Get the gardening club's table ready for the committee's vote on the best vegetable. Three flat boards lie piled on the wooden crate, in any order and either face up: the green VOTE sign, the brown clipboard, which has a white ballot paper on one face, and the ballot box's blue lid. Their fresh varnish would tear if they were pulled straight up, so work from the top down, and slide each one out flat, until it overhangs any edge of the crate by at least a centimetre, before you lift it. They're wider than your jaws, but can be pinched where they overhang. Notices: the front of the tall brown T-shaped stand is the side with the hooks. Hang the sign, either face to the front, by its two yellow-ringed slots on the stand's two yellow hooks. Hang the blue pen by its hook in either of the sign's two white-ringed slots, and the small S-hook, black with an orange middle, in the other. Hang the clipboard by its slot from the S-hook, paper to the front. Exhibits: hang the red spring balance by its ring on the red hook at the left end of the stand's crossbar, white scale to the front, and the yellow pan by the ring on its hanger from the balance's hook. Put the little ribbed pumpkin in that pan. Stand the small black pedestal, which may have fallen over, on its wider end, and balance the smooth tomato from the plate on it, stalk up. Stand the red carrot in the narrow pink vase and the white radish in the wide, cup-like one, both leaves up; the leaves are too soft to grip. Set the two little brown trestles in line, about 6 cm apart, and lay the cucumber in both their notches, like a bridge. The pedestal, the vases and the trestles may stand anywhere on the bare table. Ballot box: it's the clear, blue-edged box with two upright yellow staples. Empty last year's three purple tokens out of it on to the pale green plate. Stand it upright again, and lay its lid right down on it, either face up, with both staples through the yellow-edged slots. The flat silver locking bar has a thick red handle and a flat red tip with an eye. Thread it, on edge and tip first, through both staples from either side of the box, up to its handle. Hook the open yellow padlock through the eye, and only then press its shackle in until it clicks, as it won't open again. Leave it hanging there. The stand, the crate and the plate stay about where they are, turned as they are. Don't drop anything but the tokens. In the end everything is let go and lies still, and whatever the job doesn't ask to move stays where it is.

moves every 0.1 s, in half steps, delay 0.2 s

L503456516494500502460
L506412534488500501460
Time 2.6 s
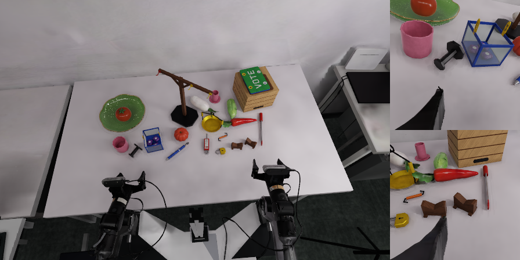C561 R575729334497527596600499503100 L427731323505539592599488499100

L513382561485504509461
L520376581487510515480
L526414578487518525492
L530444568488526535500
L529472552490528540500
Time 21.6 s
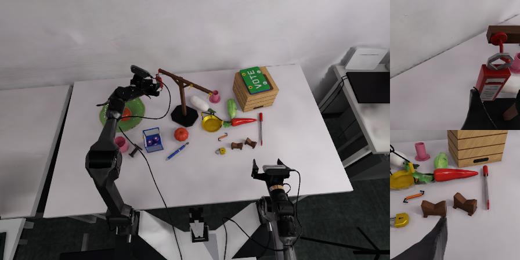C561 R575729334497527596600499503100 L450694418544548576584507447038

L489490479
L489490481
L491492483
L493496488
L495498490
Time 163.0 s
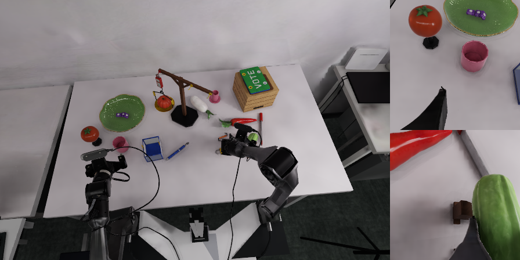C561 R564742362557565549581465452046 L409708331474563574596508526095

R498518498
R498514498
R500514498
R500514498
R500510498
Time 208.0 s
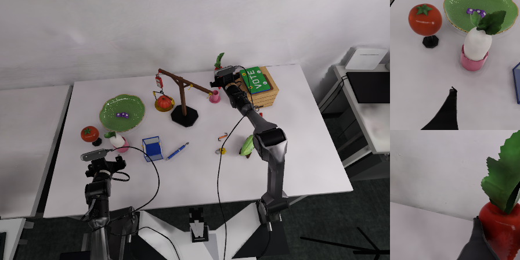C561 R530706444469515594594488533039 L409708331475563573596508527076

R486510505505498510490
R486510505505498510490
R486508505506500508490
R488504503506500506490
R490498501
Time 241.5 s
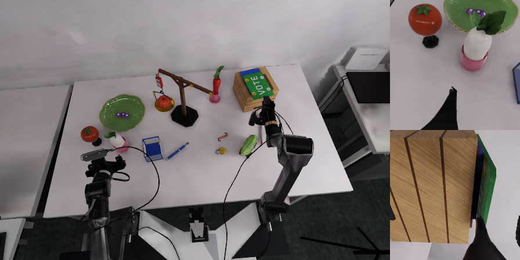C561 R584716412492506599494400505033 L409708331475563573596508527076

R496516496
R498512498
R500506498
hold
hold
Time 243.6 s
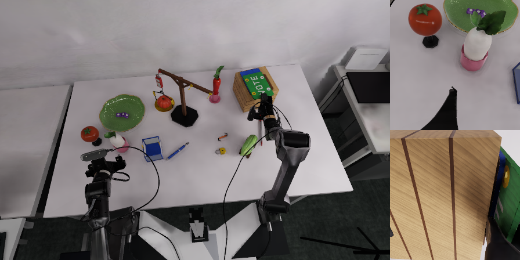C561 R584719421490508599495400508012 L409708331475563573596508527076

R498482506502500500489
R496484504
R496488504
R498490504
R498492502
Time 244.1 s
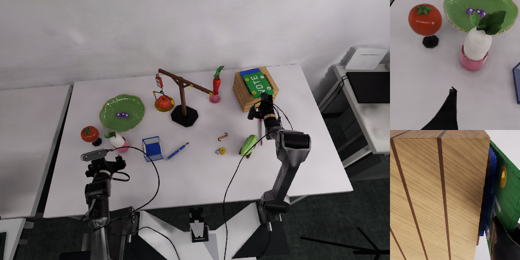C561 R584717421490508599495400507005 L409708331475563573596508527076

R498494502
R498496500
R498496500
hold
hold
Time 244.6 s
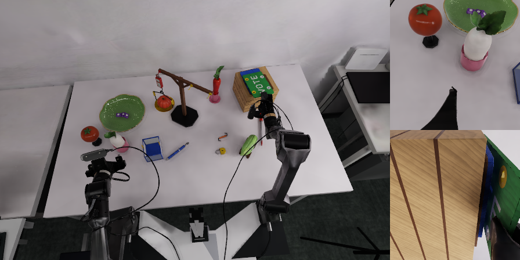C561 R583717421490508599495400508005 L409708331475563573596508527076

hold
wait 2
R502482500
R502468500
R502446496
R500432494500500504497
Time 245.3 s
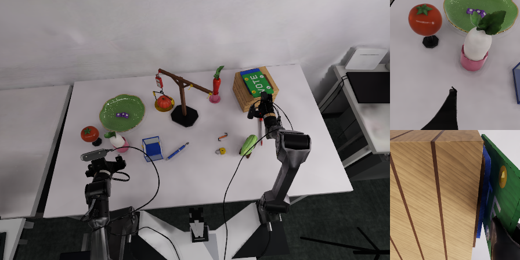C561 R583716421490508599495400508005 L409708331475563573596508527076

R486426465497494514497
R471430436495488524497
R458450422492484528497
R452474419489482525497
R454488423487484523497
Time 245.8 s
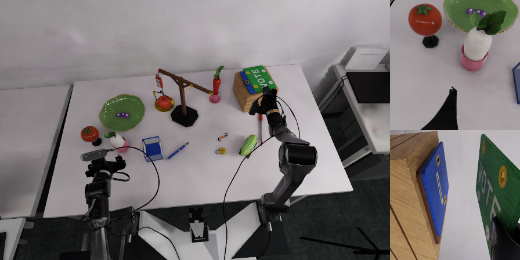C561 R581700415487506599504400507005 L409708331475563573596508527076

R467498448489488515497
R465504448489488515497
R457508442487486515497
R448510429485482517497
R461510450487486511497
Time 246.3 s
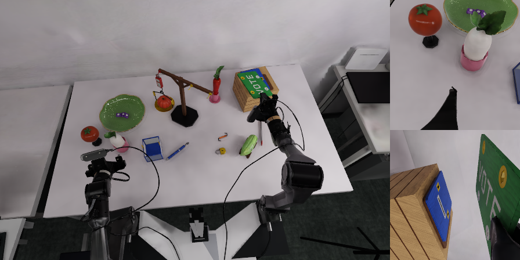C561 R574696402477509597518403513005 L409708331475563573596508527076

R459516450487486511497
R455520443483484513497
R446524433481482515497
R459522452485486509497
R456526454483484509497
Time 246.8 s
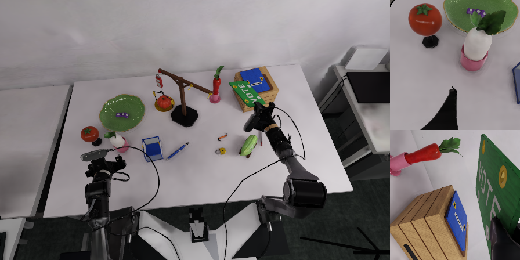C561 R565696391466513593527406522005 L409708331475563573596508527076

R453530449481482509497
R445532439477480511497
R437536438475476511497
R435538440473476513497
R445536451475480511497
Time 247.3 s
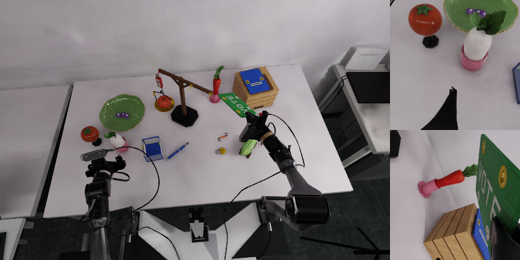C561 R555700380453518586531412536005 L409708331475563573596508527076

R441532453473478513497
R434530454469478514497
R452524467475484511497
R451518477475484513497
R447512485471484516497
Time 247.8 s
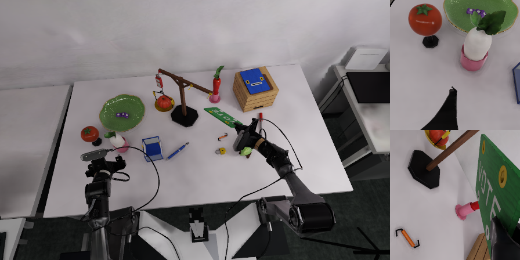C561 R543704372439525575533422553005 L409708331475563573596508527076

R436504490467482522497
R430502496463482526497
R432494506462486528497
R435490514460490530497
R441484523462494532497
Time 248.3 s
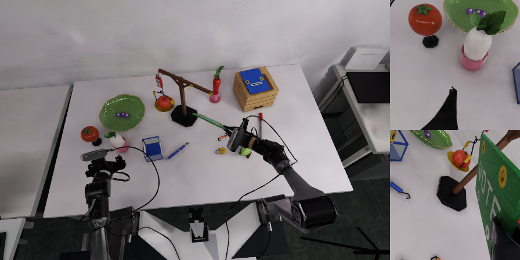C561 R530705369426529561536441572005 L409708331475563573596508527076

R444482527462496532497
R448478531464496534497
R452476535464498534497
R456474540464500534497
R458472544464502534497
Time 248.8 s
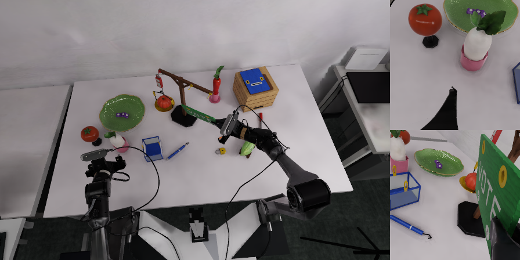C561 R519701373418524552544467584005 L409708331475563573596508527076

R478484543475502525497
R494496538485500515497
R504506532492500506497
R510508531
R511510527
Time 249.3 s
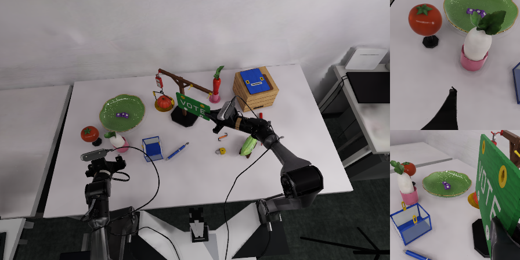C561 R511697380414517548548494588005 L409708331475563573596508527076

R511512523
R511514521
R513514523
R511514519
R507514514
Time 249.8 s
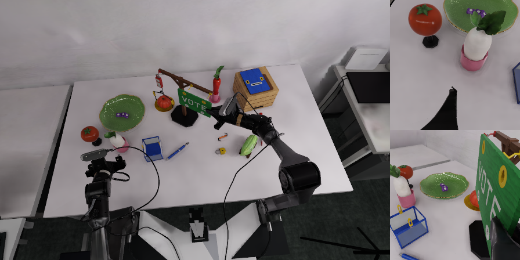C561 R513696384414516548548496587005 L409708331475563573596508527076

R503514510
R504512508
R504512508
R504512508
R504510506
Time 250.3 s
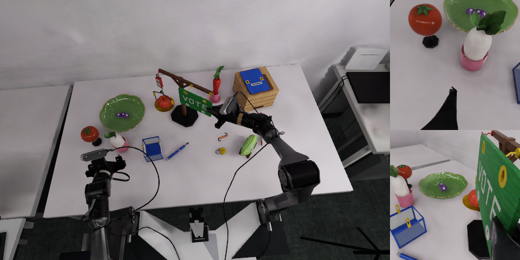C561 R513697385414516548548496588005 L409708331475563573596508527076

R504506504
hold
hold
hold
hold
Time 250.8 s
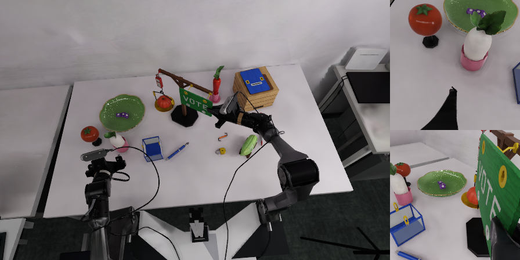C561 R514698386414517548548496587005 L409708331475563573596508527076

R502500502
R504502506
R506502508
R505502510
R505500510
R506500508
R506500508
R506502508
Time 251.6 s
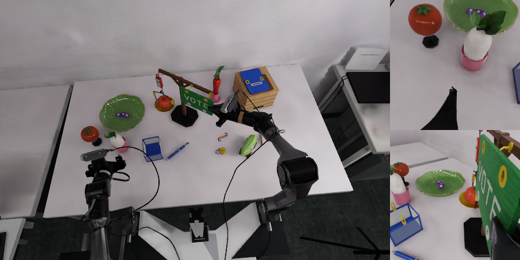C561 R515698388414517548548496587005 L409708331475563573596508527076

R505502510
R505502510
R504500506
hold
R502500502
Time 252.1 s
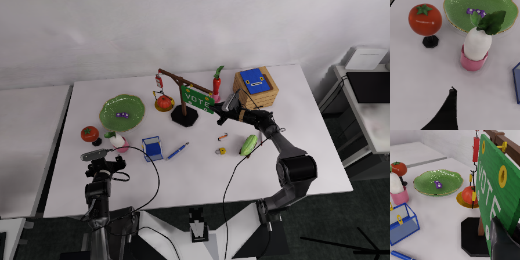C561 R516699390414517548548495587005 L409708331475563573596508527076

R504502504
R504504506
R504506508
R504508506
R504508506
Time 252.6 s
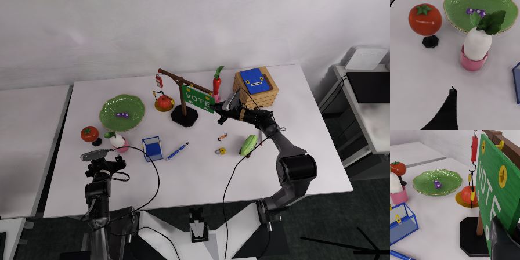C561 R517699390414517548548496588005 L409708331475563573596508527076

R502506502
hold
hold
hold
R500502500500500502516
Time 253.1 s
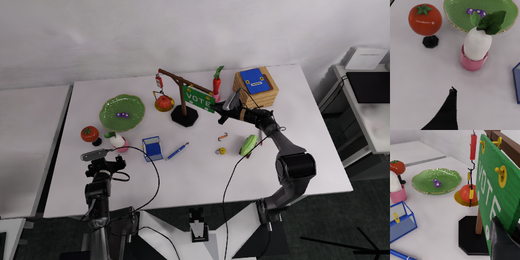C561 R517700391414518548548496588005 L409708331475563573596508527076

R500502500500500502516
R500502500498500502512
R502504500
R502504500
hold
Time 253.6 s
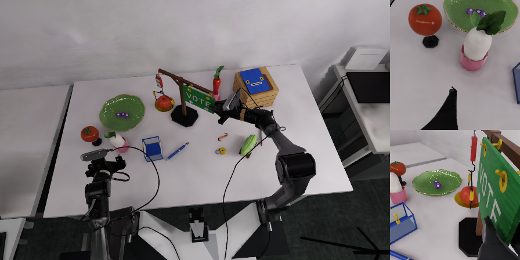C561 R517700391414517548548495588020 L409708331475563573596508527076

hold
R513500491
R525496483
R523494483
R521486481
R519482481
R521484479
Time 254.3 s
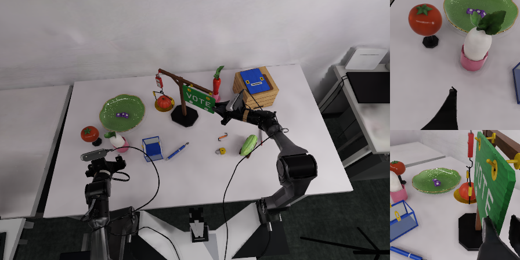C561 R521701390414517548549498587020 L409708331475563573596508527076

R519484481
R515486483
R513488485
R513488483
R515488483
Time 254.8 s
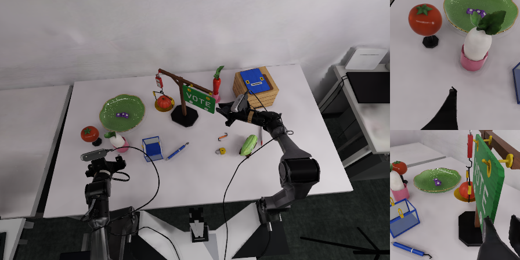C561 R525699388414517548549498587020 L409708331475563573596508527076

R509488486
R505490490
R500492492
R500492494
R500492494
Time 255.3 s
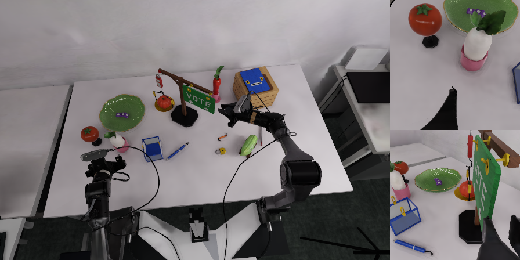C561 R527698386414517548548498587020 L409708331475563573596508527076

R500492494
R498494494
R498496496
hold
hold
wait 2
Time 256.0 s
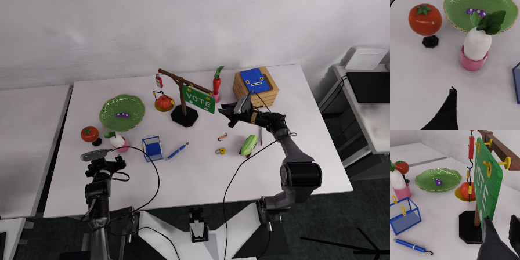C561 R527697386414517548548496588020 L409708331475563573596508527076

R515484515508514500500 L517500519490512501460
R533466528518526499500 L532498538480526501460
R550454537524538499500 L545496551474534503467
R562450543524544499500 L549498551472538502486
R570452540522548499500 L557498549470538502500
R576454536520548497500 L559500547470538504500
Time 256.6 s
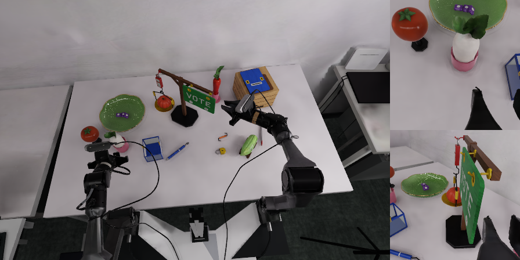C561 R531692388420513559558489581020 L413707337483569570598511514033

R583456529518550497500 L564500544470538504500
R587460523516550497500 L566504542470538504500
R591464515512550497500 L570508540470538506500
R596470509508550498500 L574510538470538506500
R598476499504550498500 L576518534470538506500
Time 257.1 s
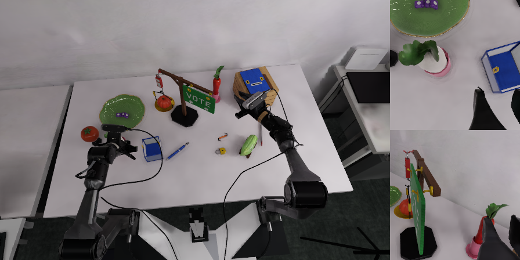C561 R546683392443504582580479557020 L424705348497582558598513486030

R601482492502550498500 L578520532471538508500
R572490494500536498500 L555518519480526505500
R569498486496534498500 L555526517480526505500
R575504478494536500500 L563532517478528507500
R565504482494532500500 L555528513482526505500
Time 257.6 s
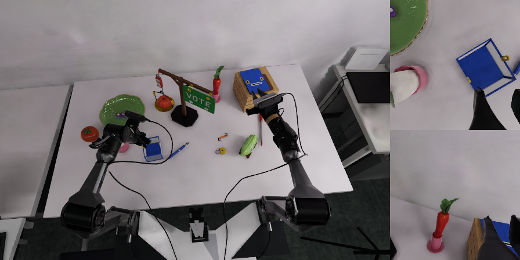C561 R562678390469502595592476530020 L437708356505590542591513462030

R565510476492532500500 L559536511482526507500
R566516470490532501500 L561542511482526507500
R562516467488530501500 L560542509482526507500
R558522463486530501500 L560550507482526507500
R556528457484528503500 L562556505482526507500
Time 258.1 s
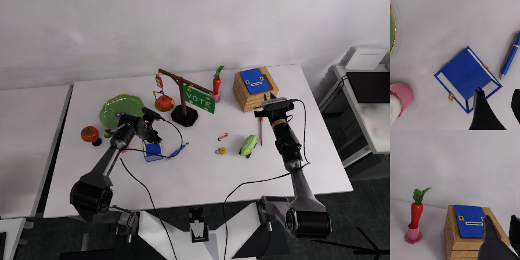C561 R574679384490506599597477511020 L448714361507595531583511445030

R555534455482528503500 L564560504482526507500
R551542449480526505500 L562566499482524507500
R545546444476524507500 L560570495484524507500
R539550442475522509500 L558570493486524507500
R527554437471516510500 L556574493488522507500
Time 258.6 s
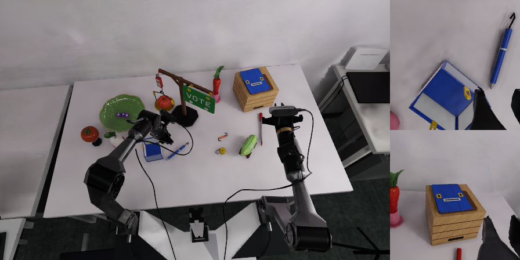C561 R584685374508516598598480495020 L460725363507598518572508431030

R520560435469514510500 L554574493488522505500
R512562435469510510500 L551574491490520505500
R502564434469506512500 L534550492494514504500
R494564434469502512500 L520526495496508502500
R487560437471500512500 L508508498
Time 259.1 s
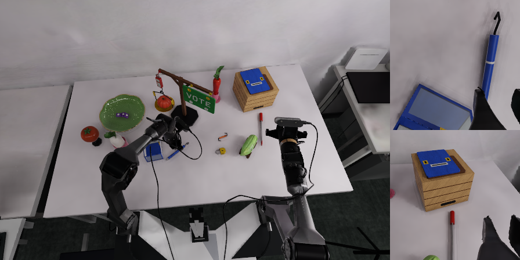C561 R588695360517535592598486487020 L470740362504600509561505421030

R488544455479500509500 L506504498
R486536463484498507500 L504504496
R484528467486496507500 L504504496
R484528471486496507500 L504504496
R481526475486494507500 L502502496
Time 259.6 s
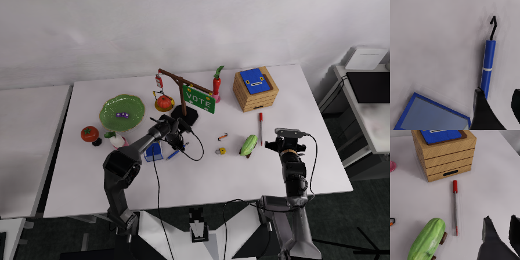C561 R587703349515548586599491488020 L471742362503600508560504420030

R487522479490496505500 L502500496
R489518481492496504500
R491516483492496504500
R491514485492496504500
R491514485492496504500
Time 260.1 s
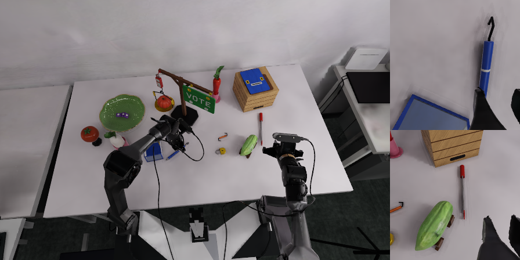C561 R584707344511554583599495491020 L472742362503600508559504420030

R491514487494496504500
R494510492
R496506496
R498502498
hold
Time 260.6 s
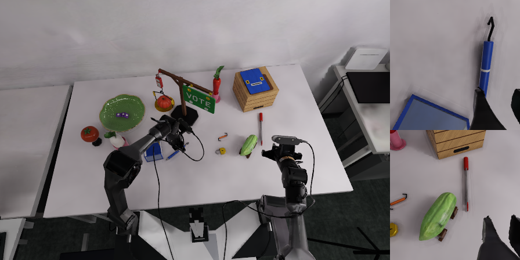C561 R583709342508557582600497492020 L472742362503600508559504420030

hold
hold
hold
hold
hold
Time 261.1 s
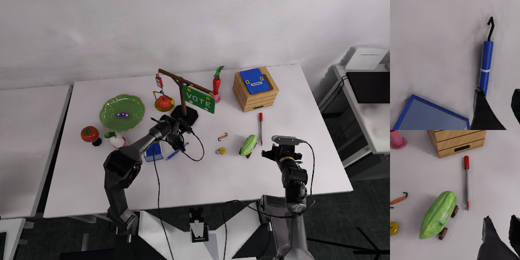C561 R582710342508558581600497493020 L472742362503600508559504420030

hold
L500522500
L498540500
L498548500
L498548498
L498542498
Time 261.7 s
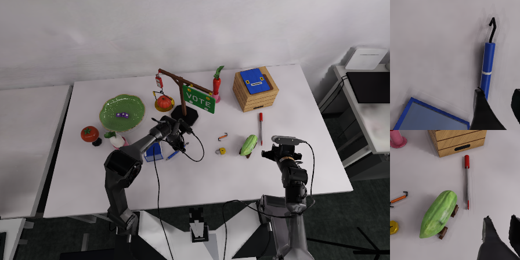C561 R582710342507558581600497493020 L472745362504600508559504419030

L498536498
L498532498
L496526498
L496526496
L496526496
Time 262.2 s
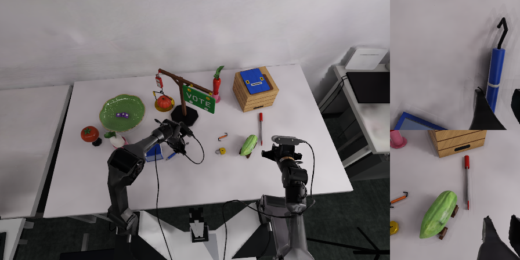C561 R582710342507558581600497493020 L472751363504600508559504419030

L496526496
L496524496
L496518496
L496512496
L496510496498500500470
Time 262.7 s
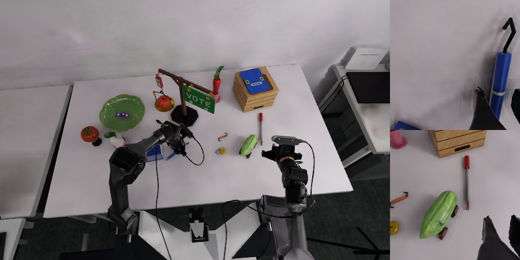C561 R582709342507558581600497493020 L472754363504600508559504419030

L496508496498500500470
L496508496498500500483
L494508496498500500490
L494508496498498500490
L496508498500498500490
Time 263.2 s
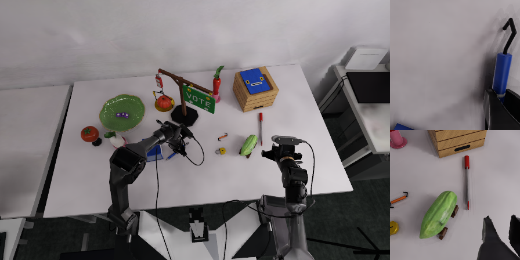C561 R582709342507558581600497493020 L472755363504600508559504419011

L496506496
L496506496
L496506496
L496506496
L498506496
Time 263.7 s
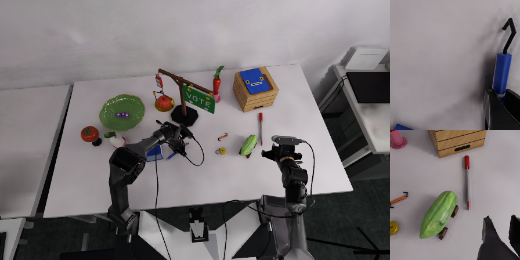C561 R582709342507558581600497493020 L472755362504600508559504419011

L498506496
L498506496
L498506496
L498506496
L498506498
L496506498
L496506498
L498506496
L498488496
L498472496
L496448498500498500490
L496422502506496498490
L499410514521494489490
L504408528535490480490
L506422534543488476490
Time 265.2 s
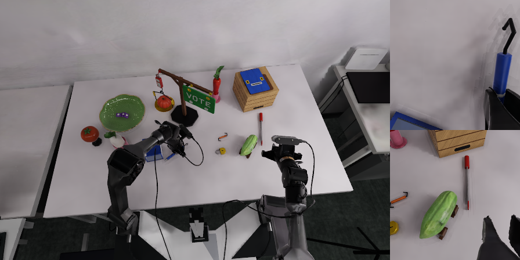C561 R582710342507558581600497493020 L471753361503600506559503419011

L506436538545488474490
L508444542548488473490
L509444547548488473490
L511442549548488471490
L513440551548490471490
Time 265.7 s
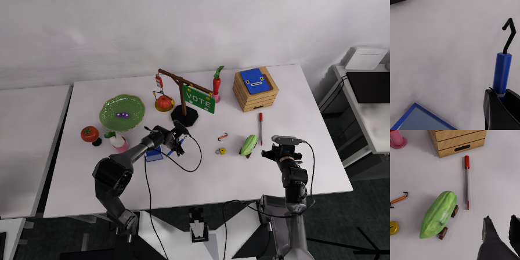C561 R582710342507558581600497493020 L472742363517594531567512426011

L517438553548490469490
L519436553548492469490
L521434553548492467490
L521432553548492467490
L523430555548492467490
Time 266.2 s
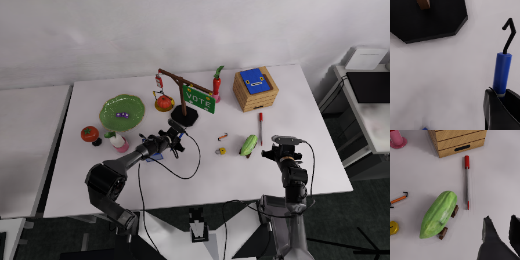C561 R582710342507558581600497493020 L474738370530577556574518435011

L523428555546492464490
L525430553546494462490
L525436551544496462490
L525438547544498464490
L526438545544498464490
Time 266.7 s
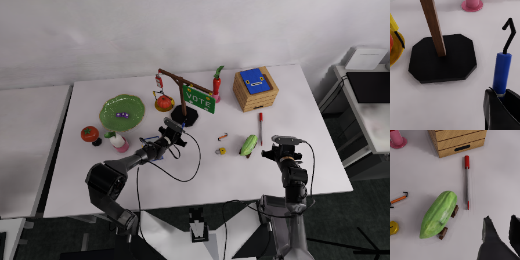C561 R582710342507558581600497493020 L477732378540552576582517445011

L526440543544500464490
L526444541544500462490
L524448539542502462490
L522450535542502462490
L524456533536504470490
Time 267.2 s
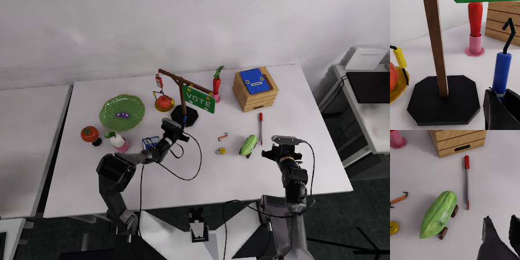C561 R582710342507558581600497493020 L481728386546521586586512451011

L524456533527504477490
L526456531521504483490
L523458527517504487490
L519460523515504489490
L519460521513504491490
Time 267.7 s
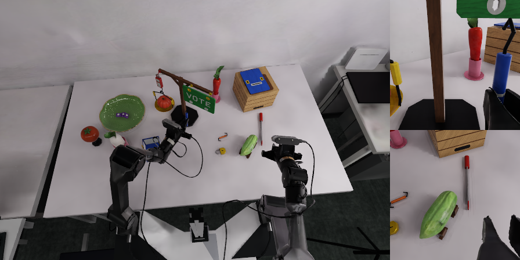C561 R582710342507558581600497493020 L484729391548502588587507452011

L519462523510502493490
L521462523510502495490
L519464521510502495490
L515466517508502496490
L511468513506502496490
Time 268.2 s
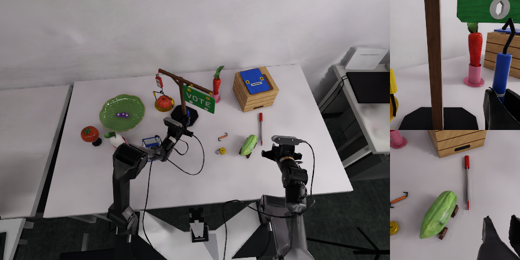C561 R582710342507558581600497493020 L486728394548499588587506452011

L509468511506502496490
L509468511508502496490
L509466511508502496490
L508472506506502496490
L506480502
